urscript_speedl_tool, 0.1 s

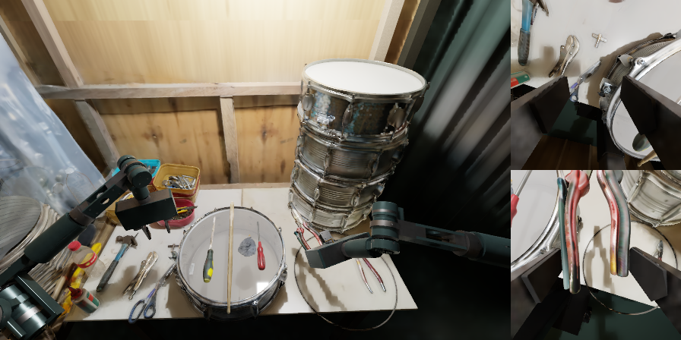R 198 622 367, -17 87 47, 94 0 33, 71. L -322 623 440, -1 100 0, 92 0 40, 53. Base. Camera 834, 0 63 78, 100 0 0

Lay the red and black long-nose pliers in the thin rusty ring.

speedl(in_tool([-0.127, 0.175, 0.104, -0.16, 0.01, 0.32]), a=5) # right
rq_move(159) # right
speedl(in_tool([0.019, -0.142, 0.144, 0.00, -0.01, 0.70]), a=5) # left
rq_move(82) # left
set_base([0.000, 0.000, 0.00])
